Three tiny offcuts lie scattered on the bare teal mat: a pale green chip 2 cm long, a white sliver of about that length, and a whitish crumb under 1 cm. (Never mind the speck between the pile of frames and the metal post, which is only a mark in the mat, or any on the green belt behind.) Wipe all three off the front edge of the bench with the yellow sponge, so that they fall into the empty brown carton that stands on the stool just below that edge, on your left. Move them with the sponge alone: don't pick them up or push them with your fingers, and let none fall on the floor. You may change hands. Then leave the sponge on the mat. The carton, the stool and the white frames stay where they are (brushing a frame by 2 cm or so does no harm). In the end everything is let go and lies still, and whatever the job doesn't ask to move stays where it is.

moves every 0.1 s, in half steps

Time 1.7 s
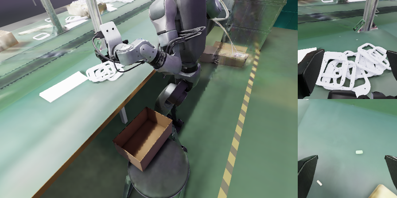C547 R529570501419558509517508598082e583566468 L456571385445526579581496558082e518580365

R506504506501494497500
R512510509503490494500
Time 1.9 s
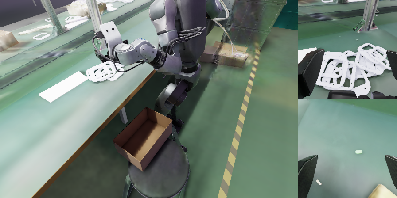C547 R529570502419558509516508598082e583565468 L456571385445526579581496558082e518580365

R526522522505476484500
R539532533508462477500e530450509
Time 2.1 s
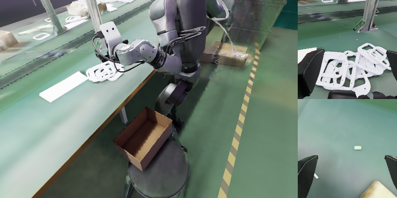C547 R532573504422563504509506599082e585562468 L456571385445526579581496558082e518580365

R554548548512448468500e525436525
R560556551514438467500
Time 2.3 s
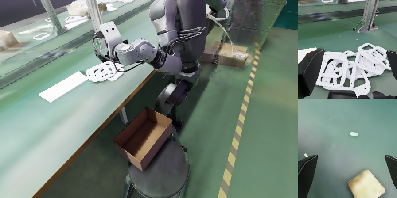C547 R537577508430571494494502600082e587556471 L456571385445526579581496558082e518580365

R561564553515432464500
R566572553514432463500
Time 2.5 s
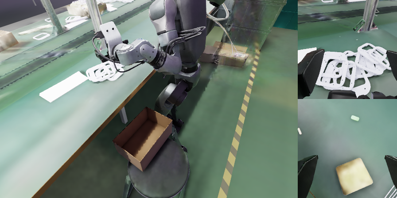C547 R542583513442580484473500596082e586551476 L456571385445526579581496558082e518580365

R558570543511440466500
R550566532508450473500
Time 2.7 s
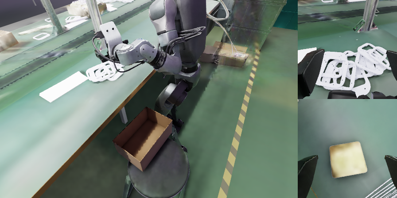C547 R547590517454586477456500590082e582546482 L456571385445526579581496558082e518580365

R535550517505464481500
R526534511504476486500
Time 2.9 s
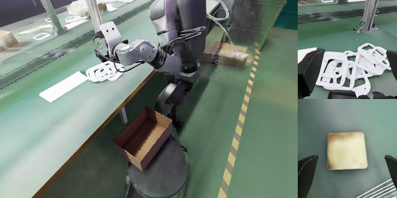C547 R549593518460588474448501585082e579546485 L456571385445526579581496558082e518580365

R515516503502488492500
R506502503503496496500
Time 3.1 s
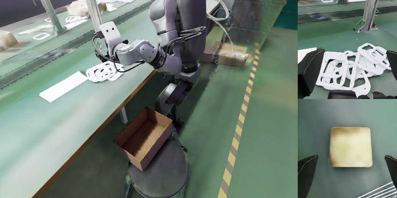C547 R551596518464589472444503583082e578546486 L456571385445526579581496558082e518580365

R500496504
R497492506
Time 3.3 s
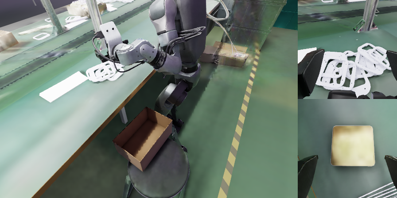C547 R551596518465589472444504583082e578546486 L456571385445526579581496558082e518580365

R495492507
R495492507
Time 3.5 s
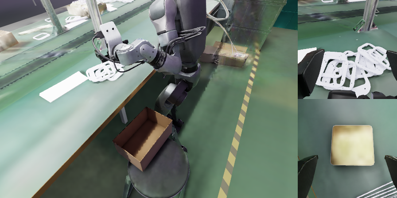C547 R551596518465590472444504583082e578546486 L456571385445526579581496558082e518580365

R497492506
R496494505
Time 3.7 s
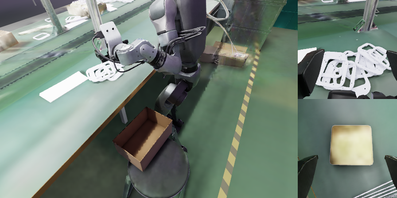C547 R551596518465590473443503582082e578546486 L456571385445526579581496558082e518580365

R497496502
R497498502
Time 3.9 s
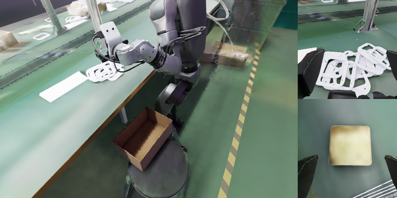C547 R551595519465590473443503582082e578546486 L456571385445526579581496558082e518580365

hold
hold
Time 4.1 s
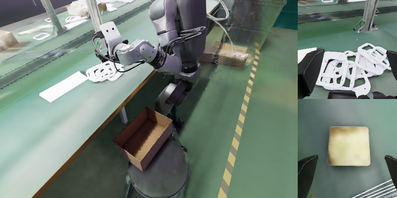C547 R550595519464589473443502582082e578546486 L456571385445526579581496558082e518580365

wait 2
R498504497
R494510494
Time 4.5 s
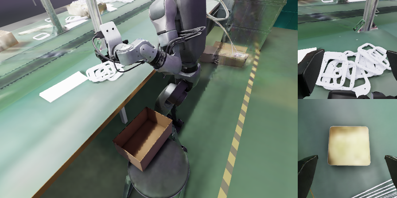C547 R550595519464590473444502583082e578546486 L456571385445526579581496558082e518580365

R492522490
R489532488
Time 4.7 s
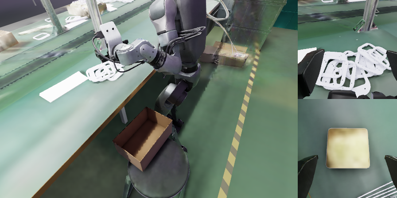C547 R549597518464589474444502583082e578546486 L456571385445526579581496558082e518580365

R493538488e497498502
R492536490499502498500e494496506
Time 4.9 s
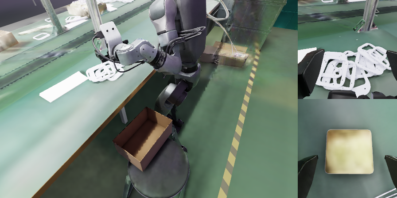C547 R549599518465590474444502583082e578546486 L456571385445526579581496558082e518580365

R495528491
R496524493
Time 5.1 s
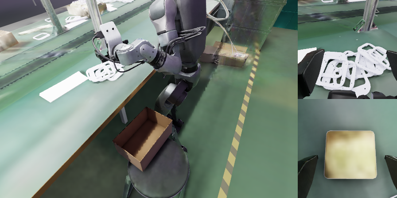C547 R548602517465590474444502583082e578546486 L456571385445526579581496558082e518580365

R495514496
R499510498
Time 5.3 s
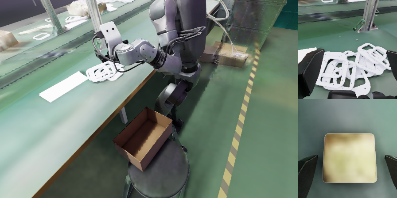C547 R548603517464590474444502583082e577546486 L456571385445526579581496558082e518580365

R503506496
R502504499
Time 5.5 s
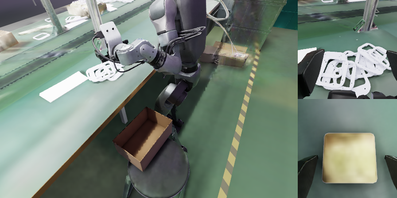C547 R548603517464590474444502583082e577546486 L456571385445526579581496558082e518580365

R501504497
R501504497
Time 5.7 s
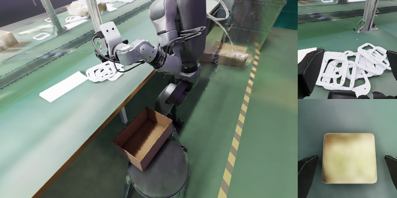C547 R548603517464590474444502583082e577546486 L456571385445526579581496558082e518580365

R503504496
hold
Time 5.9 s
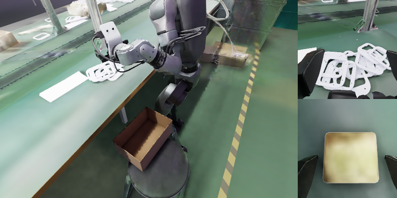C547 R548603517464590474445502583082e577547486 L456571385445526579581496558082e518580365

hold
hold
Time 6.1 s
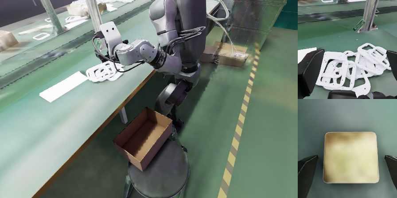C547 R548604517464590474445502583082e577547486 L456571385445526579581496558082e518580365

R500500500498500501460
R500500500500500500460
